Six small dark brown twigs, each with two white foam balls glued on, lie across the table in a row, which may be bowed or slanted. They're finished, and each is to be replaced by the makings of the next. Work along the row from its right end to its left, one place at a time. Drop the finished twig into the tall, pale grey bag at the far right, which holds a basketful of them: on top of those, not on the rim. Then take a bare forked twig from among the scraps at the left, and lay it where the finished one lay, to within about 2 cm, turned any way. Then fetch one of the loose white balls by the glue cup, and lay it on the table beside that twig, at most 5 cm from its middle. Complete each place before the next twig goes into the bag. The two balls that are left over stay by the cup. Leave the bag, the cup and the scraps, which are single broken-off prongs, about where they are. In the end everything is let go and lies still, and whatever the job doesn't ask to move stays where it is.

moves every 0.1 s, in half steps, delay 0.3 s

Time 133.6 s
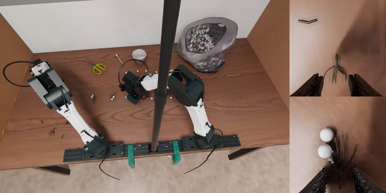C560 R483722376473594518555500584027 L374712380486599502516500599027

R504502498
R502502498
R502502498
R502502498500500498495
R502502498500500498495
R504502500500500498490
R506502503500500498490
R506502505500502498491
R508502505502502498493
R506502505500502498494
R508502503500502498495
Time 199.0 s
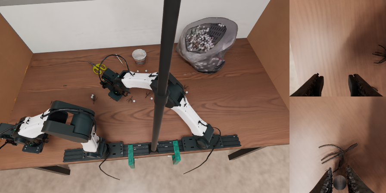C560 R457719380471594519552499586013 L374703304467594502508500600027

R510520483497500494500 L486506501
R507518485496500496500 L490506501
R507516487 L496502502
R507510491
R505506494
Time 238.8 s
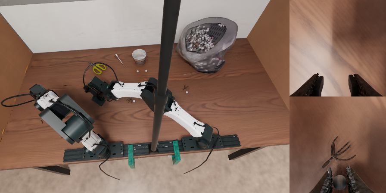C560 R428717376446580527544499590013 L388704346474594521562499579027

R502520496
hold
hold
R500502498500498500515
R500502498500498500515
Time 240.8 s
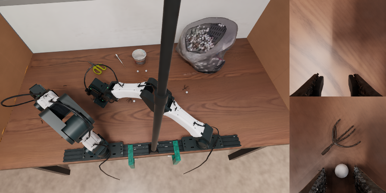C560 R432721373451584523542499591027 L388704346474594521562499579027

R569356472507502515500
R544390484507502513500
R516422495507502513500
R506452501505502508500
R504466502503502506500
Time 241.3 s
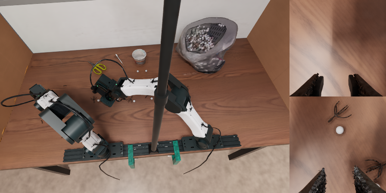C560 R446705367451584523541500591027 L388704346474594521562499579027

R500456504505502508500
R498454504505502508500
R498458504505502508500
R498466504503502506500
R500482504
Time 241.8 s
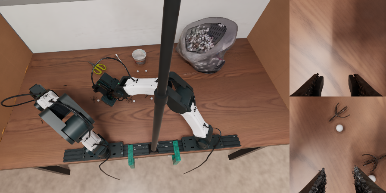C560 R447702366450583523541500591027 L388704346474594521562499579027

hold
hold
hold
hold
hold
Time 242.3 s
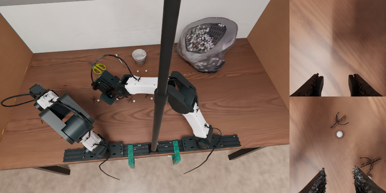C560 R447696367447581524541500591027 L388704346474594521562499579027

hold
hold
hold
hold
hold
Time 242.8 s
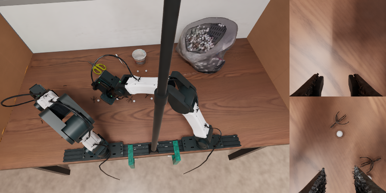C560 R447697367447581524541500591027 L388704346474594521562499579027

hold
hold
hold
hold
hold
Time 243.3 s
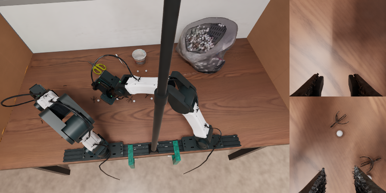C560 R447697367447581524541500591027 L388704346474594521562499579027

done
